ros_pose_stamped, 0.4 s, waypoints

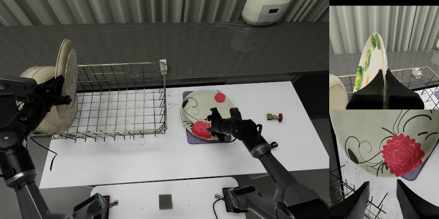R 295 -209 152, 45 23 -86, -85 -19 -50, 39. L 356 316 437, 96 -23 -16, -23 -97 2, 3. Camera 4 5 865, 47 -3 -88, -6 -100 0
right_pose: {position: {x: 0.2954, y: -0.2092, z: 0.1524}, orientation: {x: -0.764, y: 0.589, z: -0.113, w: 0.239}}
right_gripper: {position: 0.0391}
left_pose: {position: {x: 0.3556, y: 0.3156, z: 0.4372}, orientation: {x: 0.756, y: -0.080, z: 0.644, w: 0.083}}
left_gripper: {position: 0.0030}

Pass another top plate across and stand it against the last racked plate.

right_pose: {position: {x: 0.2764, y: -0.2465, z: 0.0926}, orientation: {x: -0.751, y: 0.635, z: -0.105, w: 0.148}}
right_gripper: {position: 0.0399}
left_pose: {position: {x: 0.3673, y: 0.3546, z: 0.4064}, orientation: {x: 0.767, y: 0.028, z: 0.616, w: 0.177}}
left_gripper: {position: 0.0000}
